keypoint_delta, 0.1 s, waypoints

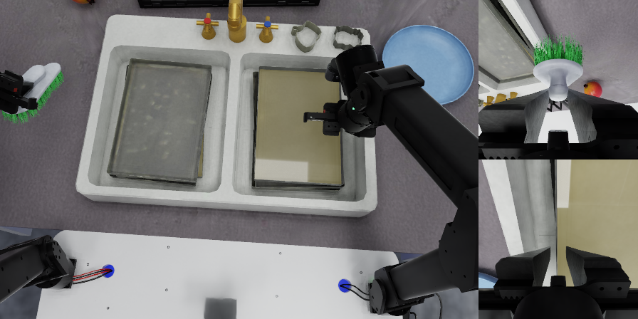R 209 754 314, 0 98 18, -100 -1 5, 22. L -353 600 327, 23 83 50, -92 1 40, 23. Camera 816, 1 95 31, 100 -1 0

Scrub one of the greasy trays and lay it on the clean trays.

R500497498508501498499502499 L501500500519500491476501509
